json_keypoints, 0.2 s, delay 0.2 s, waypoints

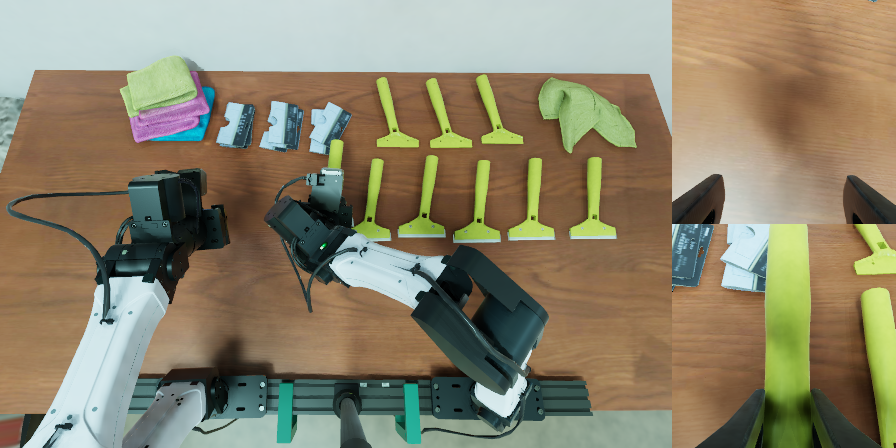R 379 38 85, 81 -12 -57, -11 -99 5, 23. L 306 259 148, 57 -1 -82, 7 -100 7, 56. Camera 64 34 794, 34 -1 -94, 0 -100 1
{"right": {"points": [281.5, 52.7, 154.2, 381.2, 59.4, 84.4, 376.3, 17.2, 86.4]}, "left": {"points": [236.8, 261.1, 246.6, 308.3, 221.4, 150.9, 302.9, 297.4, 145.7]}}

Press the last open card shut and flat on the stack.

{"right": {"points": [279.6, 90.2, 85.1, 379.9, 81.3, 19.1, 376.4, 61.6, 19.4]}, "left": {"points": [219.7, 276.9, 267.0, 296.2, 240.1, 174.0, 294.5, 316.8, 173.9]}}
